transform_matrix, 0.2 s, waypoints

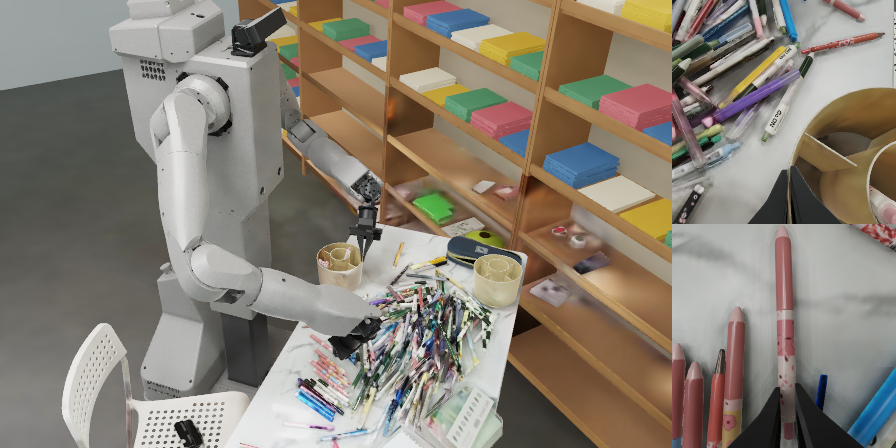R 444 -276 14, -46 20 -87, 43 90 -1, 9. L 413 34 110, 13 -70 -70, -97 -23 5, 2. Camera 895 -1512 1341, -28 77 -56, 94 35 0
right matrix: -0.779 0.427 -0.459 0.444 0.376 0.904 0.202 -0.276 0.501 -0.015 -0.865 0.014; gripper: 0.009
left matrix: 0.194 -0.973 0.125 0.413 -0.678 -0.225 -0.699 0.034 0.709 0.051 -0.704 0.110; gripper: 0.002

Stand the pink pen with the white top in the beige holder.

right matrix: -0.780 0.428 -0.456 0.445 0.375 0.904 0.206 -0.276 0.500 -0.010 -0.866 0.014; gripper: 0.000
left matrix: 0.194 -0.973 0.123 0.413 -0.678 -0.224 -0.700 0.034 0.709 0.052 -0.704 0.110; gripper: 0.000
